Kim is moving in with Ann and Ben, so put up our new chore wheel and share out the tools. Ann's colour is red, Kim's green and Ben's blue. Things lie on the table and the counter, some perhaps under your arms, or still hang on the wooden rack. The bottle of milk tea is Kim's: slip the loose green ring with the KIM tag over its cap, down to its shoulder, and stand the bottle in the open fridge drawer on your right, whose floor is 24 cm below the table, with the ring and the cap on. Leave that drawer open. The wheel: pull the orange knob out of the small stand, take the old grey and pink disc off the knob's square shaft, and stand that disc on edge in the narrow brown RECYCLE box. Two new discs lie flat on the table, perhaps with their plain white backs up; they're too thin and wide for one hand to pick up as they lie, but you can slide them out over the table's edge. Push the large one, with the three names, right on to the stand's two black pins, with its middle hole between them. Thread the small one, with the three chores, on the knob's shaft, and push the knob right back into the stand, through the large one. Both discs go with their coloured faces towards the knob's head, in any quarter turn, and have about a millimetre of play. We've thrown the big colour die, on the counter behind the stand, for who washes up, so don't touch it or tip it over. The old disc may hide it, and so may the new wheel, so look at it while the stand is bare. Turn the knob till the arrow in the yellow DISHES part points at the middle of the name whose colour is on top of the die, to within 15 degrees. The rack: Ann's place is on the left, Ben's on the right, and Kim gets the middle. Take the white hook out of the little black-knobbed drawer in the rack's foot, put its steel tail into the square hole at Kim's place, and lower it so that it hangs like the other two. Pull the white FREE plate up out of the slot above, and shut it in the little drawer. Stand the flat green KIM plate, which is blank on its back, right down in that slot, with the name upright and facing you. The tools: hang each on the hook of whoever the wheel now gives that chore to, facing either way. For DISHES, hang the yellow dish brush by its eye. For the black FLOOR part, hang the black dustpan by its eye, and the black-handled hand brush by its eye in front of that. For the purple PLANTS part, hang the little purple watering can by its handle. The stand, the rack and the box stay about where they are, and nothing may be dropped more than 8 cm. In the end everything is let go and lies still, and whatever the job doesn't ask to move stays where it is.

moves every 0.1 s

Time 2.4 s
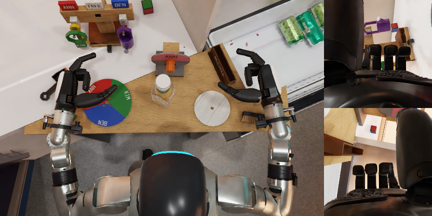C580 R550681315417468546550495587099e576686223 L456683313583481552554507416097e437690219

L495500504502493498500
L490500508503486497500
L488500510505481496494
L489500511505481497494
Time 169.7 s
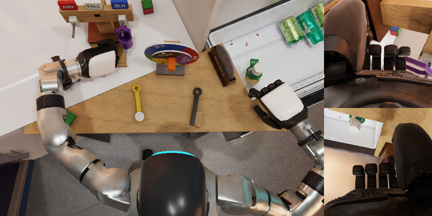C580 R569698293442580515451452572031e582675221 L450707341505578562401494516015e435661264

L498480493500495488490
L500484494500492483490
L501488494500490480490e491499486
L500488494500490480490
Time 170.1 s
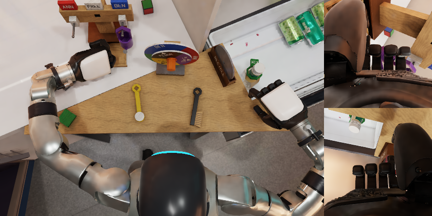C580 R569698293442580515451452572031e582675221 L448703338512578562401512506015e431661259

L500490493500490480490
L499492493500489480490
L499489495501490482490
L500485498502491483490
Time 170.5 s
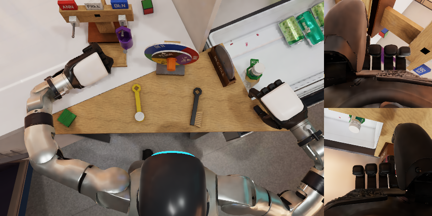C580 R569698293442580515451452572031e582675221 L447704334521576561406532492015e428661254

L500486499502493486490
L499487499502492486490
L498488498502492486490
L497488498502492487490
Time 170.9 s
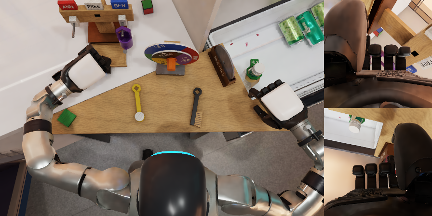C580 R569698293442580515451452572031e582675221 L447703331527573563413546483015e427661250

L498489501503495492490
L499490503503498496490
L499492504503499499490
L499495503
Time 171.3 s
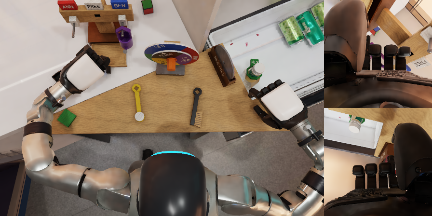C580 R569698293442580515451452572031e582675221 L447702331529571564416551481015e426661249

L500494503
L499494503
L500496501
hold
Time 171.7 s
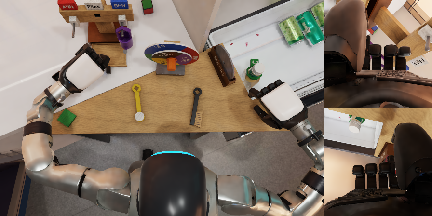C580 R569698293442580515451452572031e582675221 L447700332529570565416551482015e426661249

hold
hold
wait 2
Le499514495
Le500528491
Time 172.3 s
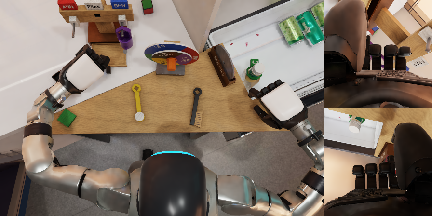C580 R569698293442580515451452572031e582675221 L447702331529571564417552481015e426663248

L500494503e503538492
L497487506503500501490e505530497
L494495502
L494512495496498502490
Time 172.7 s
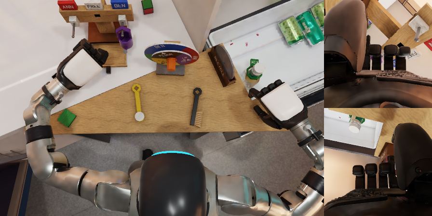C580 R569698293442580515451452572031e582675221 L446695334529566569416553485015e427671247

L498522492493499501490
L500519494494500500490
L499512496496500500490
L498508497
